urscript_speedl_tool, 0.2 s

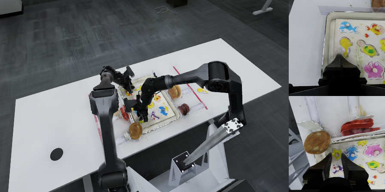R -24 690 353, -11 98 -15, -26 11 96, 27. L -77 727 580, 50 83 25, 45 -1 -89, 0. Camera 748, 0 82 57, 100 0 0

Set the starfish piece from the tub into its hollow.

speedl(in_tool([-0.003, 0.006, -0.036, 0.00, 0.01, 0.02]), a=5) # right
rq_move(183) # right
speedl(in_tool([0.000, 0.000, 0.000, 0.00, 0.00, 0.00]), a=5) # left
rq_move(255) # left
